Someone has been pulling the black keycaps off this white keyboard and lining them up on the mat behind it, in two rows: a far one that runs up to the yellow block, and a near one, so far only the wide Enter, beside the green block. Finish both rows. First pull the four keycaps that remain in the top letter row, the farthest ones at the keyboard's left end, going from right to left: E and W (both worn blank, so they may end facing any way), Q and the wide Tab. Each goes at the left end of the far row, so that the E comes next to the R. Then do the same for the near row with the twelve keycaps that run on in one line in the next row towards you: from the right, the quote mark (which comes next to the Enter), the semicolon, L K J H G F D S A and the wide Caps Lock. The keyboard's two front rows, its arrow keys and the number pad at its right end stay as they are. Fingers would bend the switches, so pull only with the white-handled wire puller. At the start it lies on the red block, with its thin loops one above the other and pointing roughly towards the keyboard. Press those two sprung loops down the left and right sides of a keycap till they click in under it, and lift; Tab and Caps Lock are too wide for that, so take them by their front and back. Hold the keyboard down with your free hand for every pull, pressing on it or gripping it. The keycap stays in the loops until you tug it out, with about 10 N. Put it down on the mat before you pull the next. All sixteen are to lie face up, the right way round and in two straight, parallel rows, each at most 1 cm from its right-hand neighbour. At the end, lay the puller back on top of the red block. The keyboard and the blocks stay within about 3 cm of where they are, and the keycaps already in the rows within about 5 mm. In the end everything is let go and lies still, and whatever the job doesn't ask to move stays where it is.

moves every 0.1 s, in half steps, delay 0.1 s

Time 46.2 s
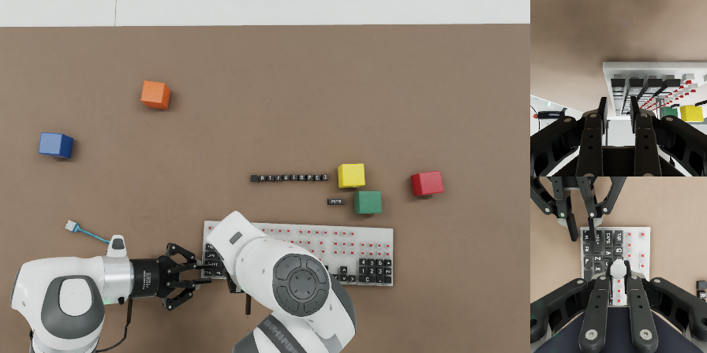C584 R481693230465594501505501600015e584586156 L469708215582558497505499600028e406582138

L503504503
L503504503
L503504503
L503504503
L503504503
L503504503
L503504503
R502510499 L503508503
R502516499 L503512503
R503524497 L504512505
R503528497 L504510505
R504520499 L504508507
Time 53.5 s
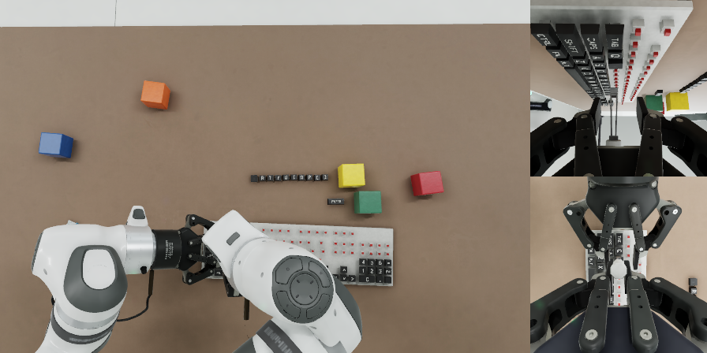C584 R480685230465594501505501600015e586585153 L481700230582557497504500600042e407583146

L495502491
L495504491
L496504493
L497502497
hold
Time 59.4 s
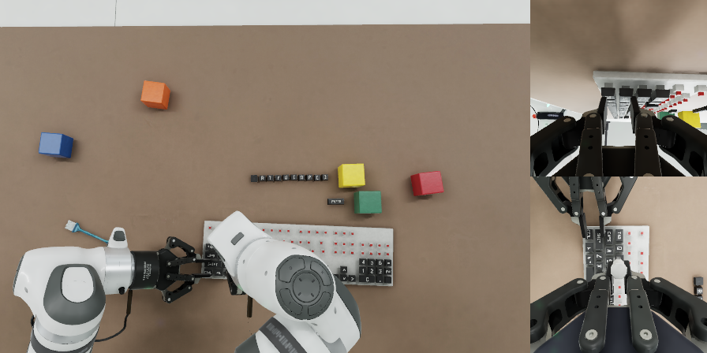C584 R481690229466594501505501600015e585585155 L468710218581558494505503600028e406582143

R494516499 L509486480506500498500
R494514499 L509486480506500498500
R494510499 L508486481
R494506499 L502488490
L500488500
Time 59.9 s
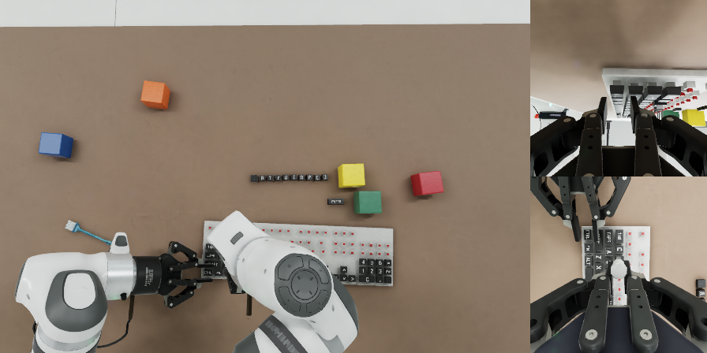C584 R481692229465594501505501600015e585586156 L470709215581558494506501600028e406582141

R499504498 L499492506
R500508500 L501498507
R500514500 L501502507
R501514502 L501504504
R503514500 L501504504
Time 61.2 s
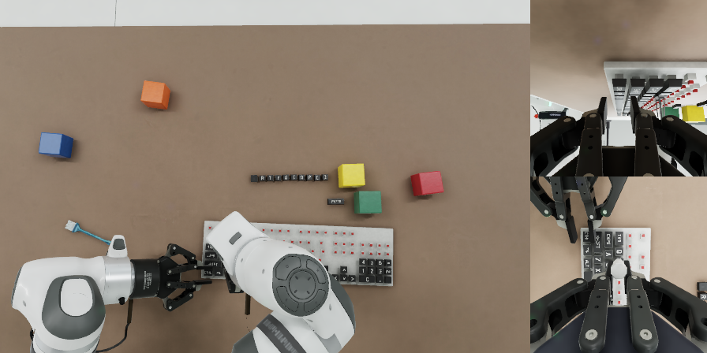C584 R480693229465594501505501600015e584586157 L469708215581558496505500600028e406582138

L501502507
R501494502 L501500507
R500488503 L499500506
R500488503
R500488503
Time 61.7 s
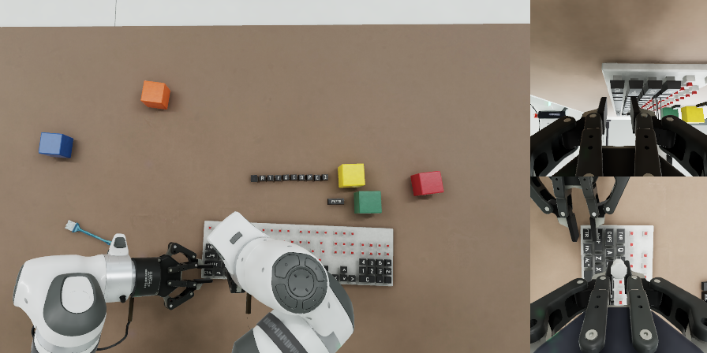C584 R481695229466594500504501600015e584587157 L470708216582558496505500600028e406582140

R500488503
R500488503
R500488503
R500488503
R501490502
R503492500
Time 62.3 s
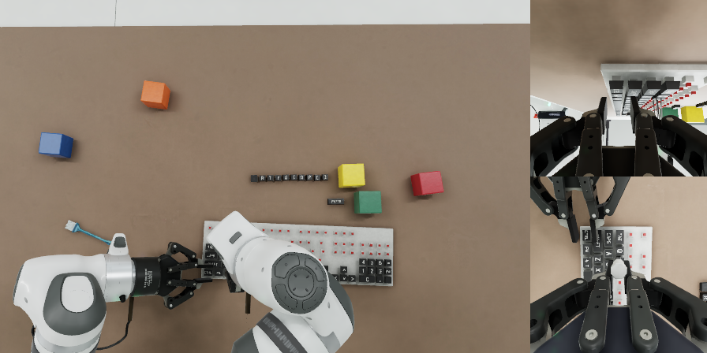C584 R480694229465594501504501600015e584587157 L470708216582557496505500600028e406582140

R504496499
R503498497
R503500497
R503502497
R503502497
R503510497 L499504498
R503516497 L499506498
R503518497 L499508498
R503524497 L499510498
R504530499 L500514500
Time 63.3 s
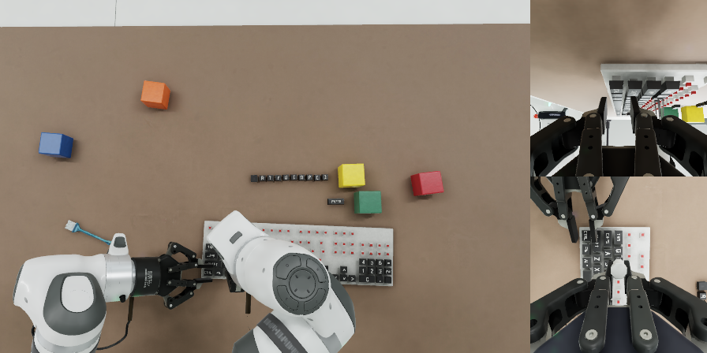C584 R480694230465594501505500600015e584586157 L470708216582557496506500600028e406582140

R504534499 L500516500
R502532499 L500518500
R499530498 L500520503
R497526500 L500516503
R496526501 L500514503
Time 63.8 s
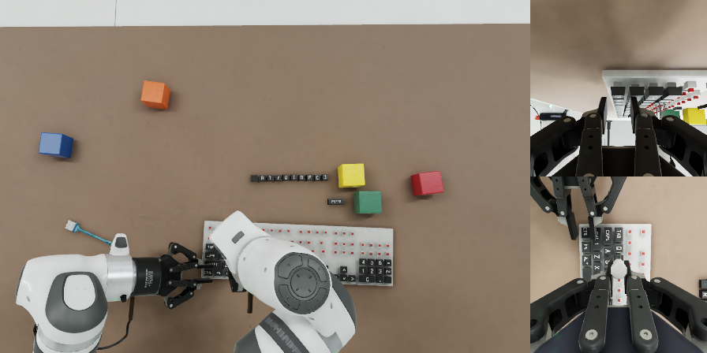C584 R481695230466594501505501600015e584586157 L469710215582557495506500600028e406582141

R496526501 L500512503
R496526501 L500512503
R496524501 L500512503
R494518499 L500512503
R499514498 L500512503
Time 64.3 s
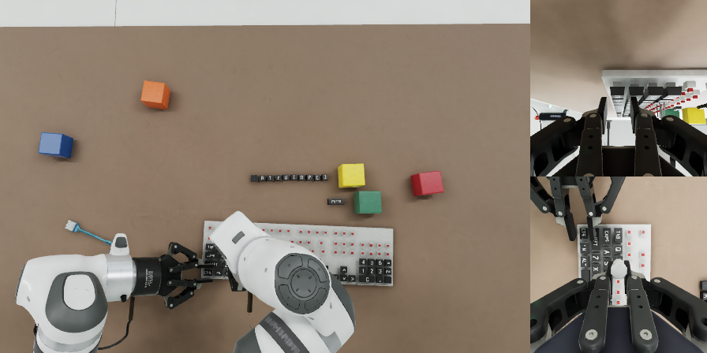C584 R481696230465594502505500600015e584587157 L470710216582557496506500600028e406582141

R499514498 L500512500
R499514498 L500512500
R500514500 L500512500
R500514500 L499512498
R500514500 L499512498
R500514500 L499512498
R500514500 L499512498
R500514500 L499512498
R500514500 L499512498
R499506498 L499512498
R497498500 L499512498
L499512498
L499512498
L499512498
L499512498
L499512498
L499512498
L499512498
L499512498
L499512498
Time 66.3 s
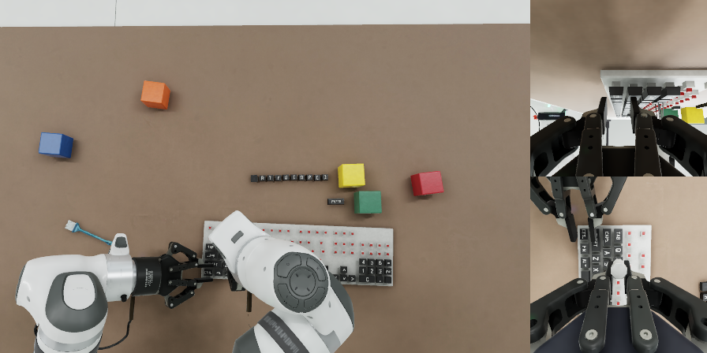C584 R481696230465594501505501600015e583587158 L470710216582557496505499600028e406582142

L499512498
L499512498
L499512498
L499512498
L499512498
L499512498
L499512498
L499512498
L499512498
L499512498
L499512498
L499512498
R502476499 L499512498
R502454499 L499512498
R502440499 L499512498
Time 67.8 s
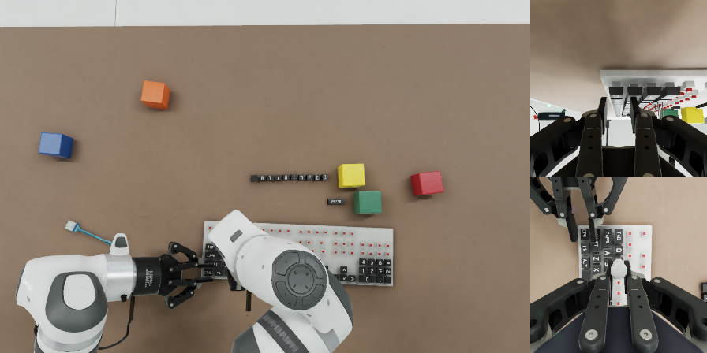C584 R481696230466594500504501600015e583587158 L470710216582557496505499600028e406582142

R502432499 L499512498
R500430500 L499512498
R503438497 L499512498
R506458498 L499512498
R504474499 L499512498
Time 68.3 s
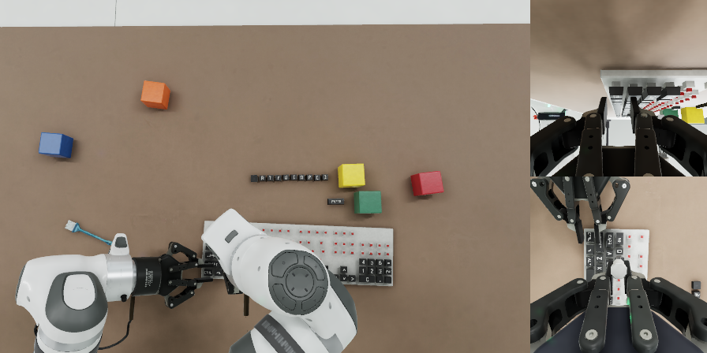C584 R480688230466594500503501600015e585586155 L470710216582557496505499600028e406582142

R504484499 L499512498
R503486500 L499512498
R503486500 L499512498
R503486500 L499512498
R502488499 L499512498
R502488499 L499512498
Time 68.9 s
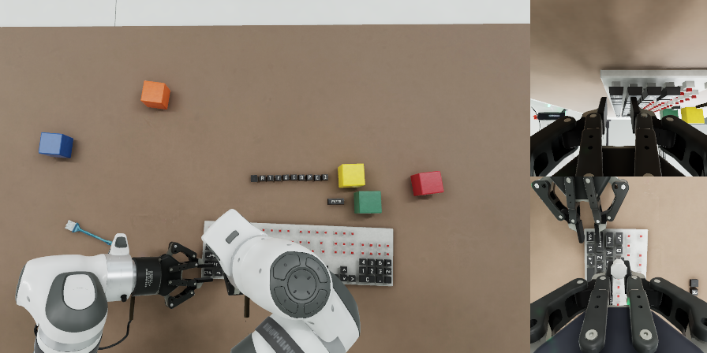C584 R480686230466594500503501600015e585585154 L470710216582557496505499600028e406582142

R502492496 L499512498
R502498496 L499512498
R502502496 L499512498
R503506497 L499512498
R503504497 L499512498
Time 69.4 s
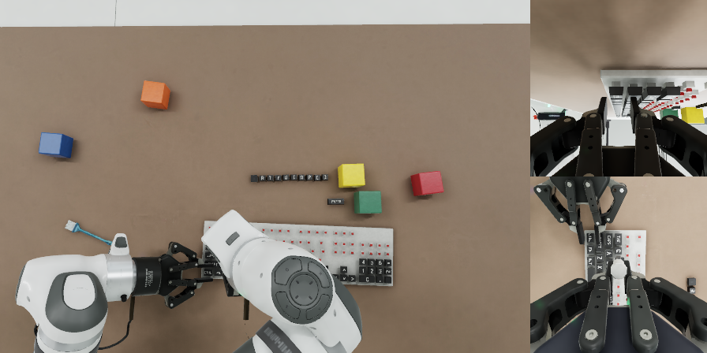C584 R480685230466594501505501600015e586585153 L470710216582557496505499600028e406582142

L499512498
L499512498
L499512498
L499512498
L499512498
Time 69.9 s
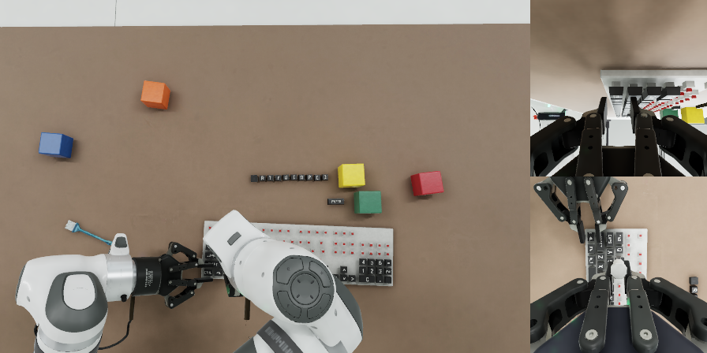C584 R481685229466594501505501600015e586585153 L470710216582557496505499600028e406582142

L499512498
L499512498
L499512498
L499490498
L499468498
L484458515498500501514
L467448529498500501514
L484442550498500501513
L504440559
L518450545
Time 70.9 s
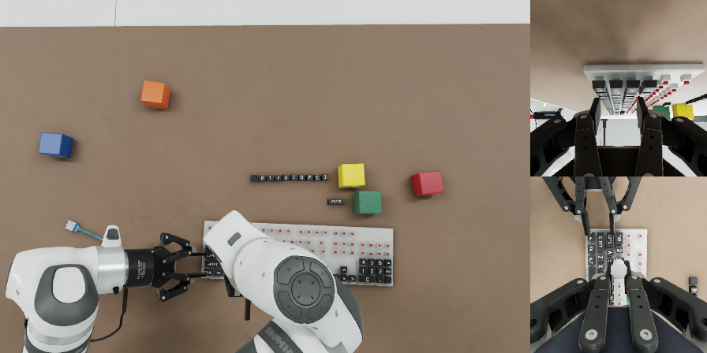C584 R481685230466594501505501600015e586585153 L467705224582557499504497600042e405582142

L538464528493504501500
L548478515491504502500
L553486505491504502500
L551488505491504502500
L543488506494502502500
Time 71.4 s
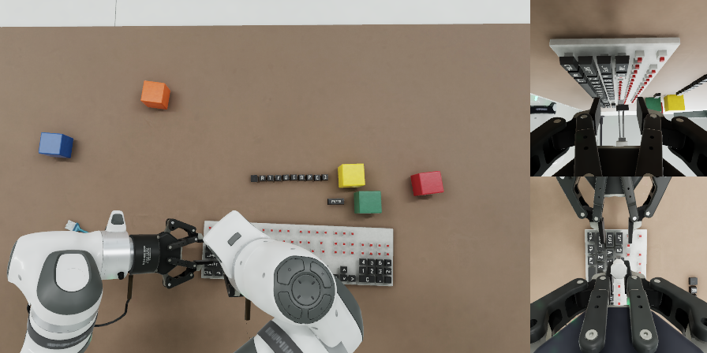C584 R481685230466594501505501600015e586585153 L472702228583556498505497600042e406582144

L539488504
L535488502
L536486499
L537486498
L537486498
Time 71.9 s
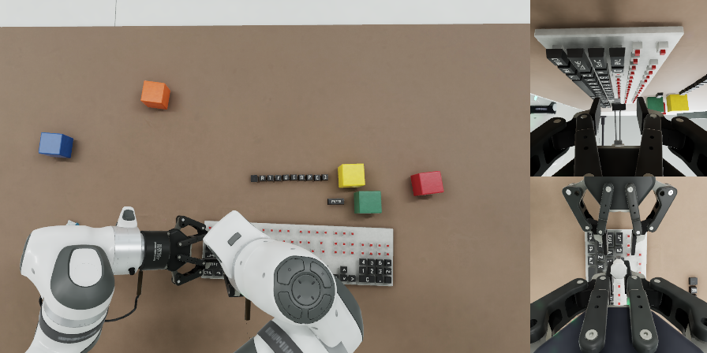C584 R481685230466594501505501600015e586585153 L477702229582557496506498600042e406583147

L534486498
L527486499
L522486498
L517486499
L517486499
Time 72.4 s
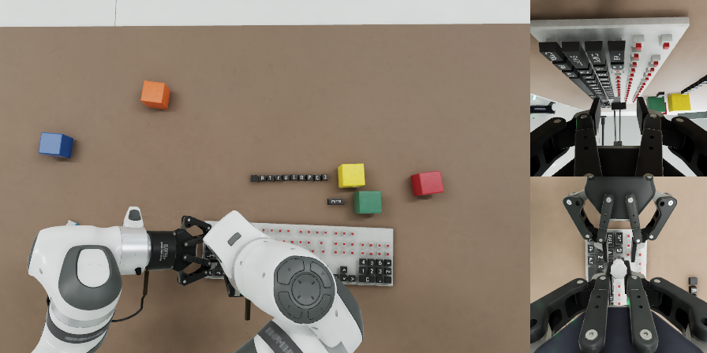C584 R481685230466594501505501600015e586585153 L479702229582557496506498600042e407583147

L514486499
L509490498
L503492497
L497494497
L496496498
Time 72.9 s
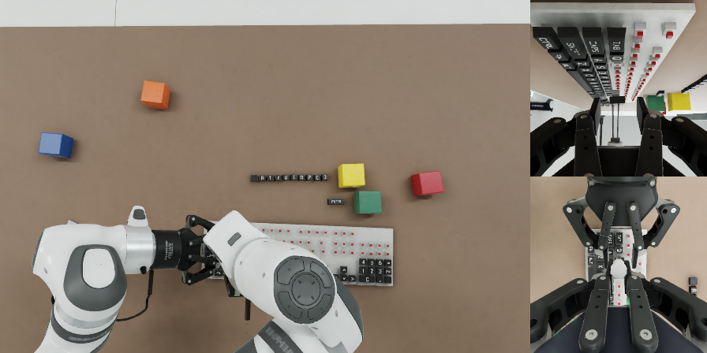C584 R481685230466594501505501600015e586585153 L481701229582557496505500600042e407583147

L495496497
L495496497
L496496495
L496496495
L496496495
L496498495
L496500495
L495502494
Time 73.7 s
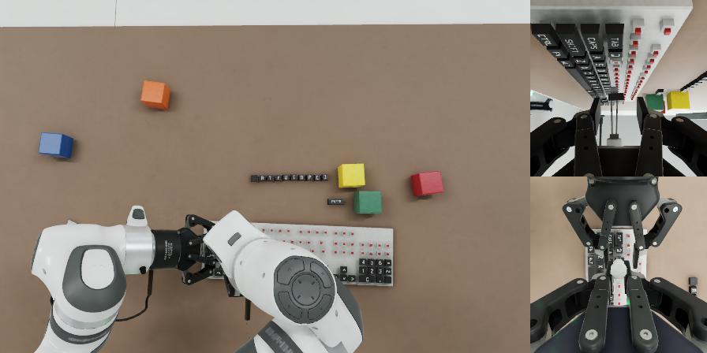C584 R481685230466594501505501600015e586585153 L481700230582557496505500600042e407583146

L496502495
L496502495
hold
hold
hold
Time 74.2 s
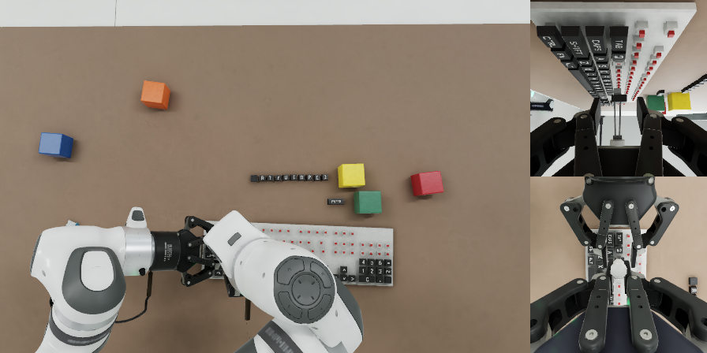C584 R481685230466594501505501600015e586585153 L481700229582557496505500600042e407583146

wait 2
L500500500500500500460
L500500500500500500460
L500500500500500500460
L500500500500500500475
L500500500500500500487
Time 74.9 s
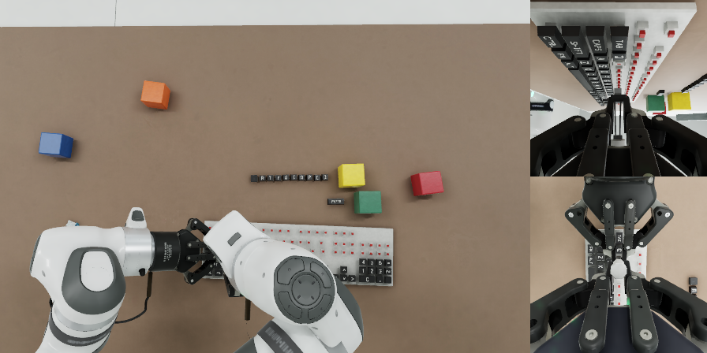C584 R481685230465594501505501600015e586585153 L481700229582557496505500600013e407583146

L500500500500500500487
L500500500500500500487
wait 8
R498480501 L500506500
R498458501 L500514500
R498438501 L500520500
R500418500 L500528500
R500420500 L484530503
R502432499 L471532503
R507458496 L464518532
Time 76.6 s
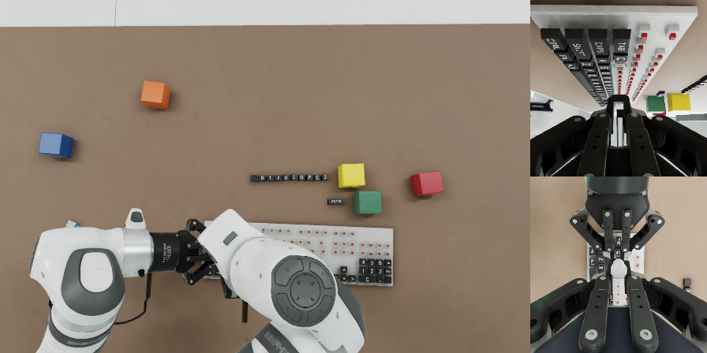C584 R479677230465594501503500600015e586584152 L479701229582558497504501600013e407583146

R510482497 L460506558502500499490
R510492497 L472504554
R510494497 L494506572
R509494498 L514514584
R507492499 L527520602497504497490
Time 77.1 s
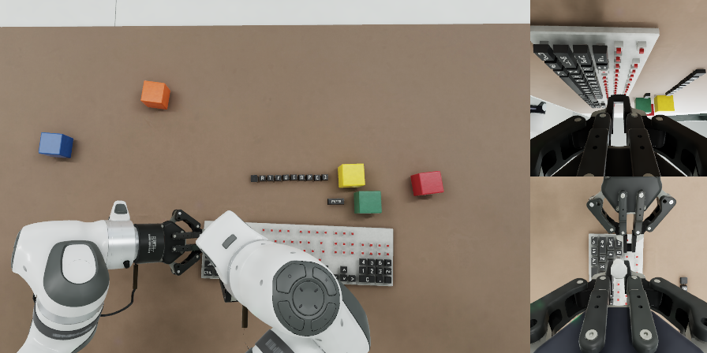C584 R480676230465594501504501600015e587584150 L474699236581558500501498600013e406583149

R504492499 L523524592496504498490
R497504500 L529536595
R490518500 L532542600494502499490
R486532501 L540546606
R486534501 L538544591
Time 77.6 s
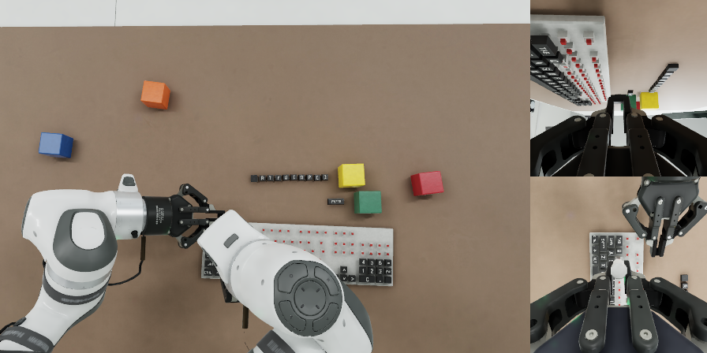C584 R481675229465594501505501600015e587584150 L478700250582557500501499600013e406587160

R478550502 L545554587497500503490
R473560504 L549560579
R468566505 L551560572
R468566505 L549558566
R471554506 L537552555498502501490
